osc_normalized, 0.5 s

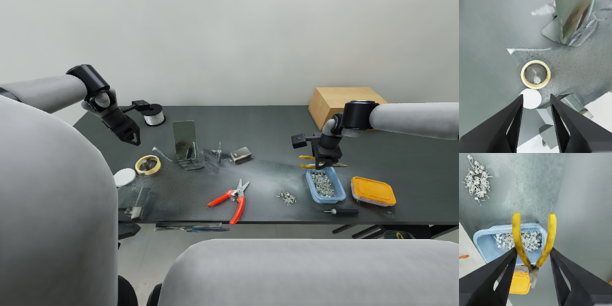R 470 -246 91, 1 -1 -100, 99 -14 2, 51. L 520 400 154, 14 -11 -98, -64 -77 0, 42. Base. Camera 65 59 561, 69 1 -72, 0 -100 -1

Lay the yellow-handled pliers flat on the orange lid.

[-0.147, -0.322, -0.001, 0.017, 0.007, -0.063, 0.77, 0.000, 0.000, 0.000, 0.000, 0.000, 0.000, 0.06, 0.000, 0.000, -0.001]
